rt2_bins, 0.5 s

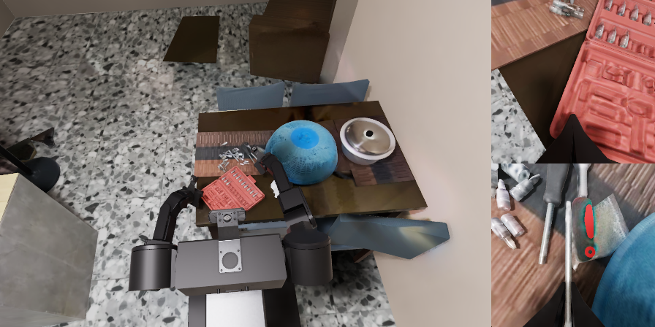R 599 -152 17, 52 13 -84, 54 -81 21, 5. L 447 154 31, 53 -50 -69, -58 -80 13, 0. Camera -176 -41 1226, 54 -2 -84, -7 -100 -2

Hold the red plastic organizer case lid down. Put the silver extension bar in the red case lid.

0 123 129 157 128 129 128 255 129 129 128 128 128 128 255
